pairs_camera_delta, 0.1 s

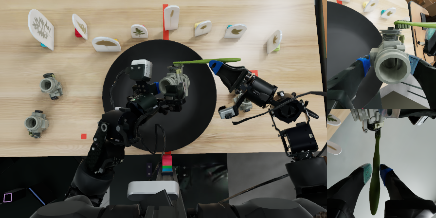R 116 -108 588, -84 -53 9, -26 26 -93, 13. L 23 -59 627, 56 -47 68, 79 6 -61, 59. Camera 850, -1 -12 -99

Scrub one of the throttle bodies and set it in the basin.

R: position x=+2 y=+0 z=-1 rotation rx=+0.0 ry=-0.3 rz=+0.2 grip=-13 | L: rotation rx=+0.1 ry=-0.1 rz=-0.1 grip=-41
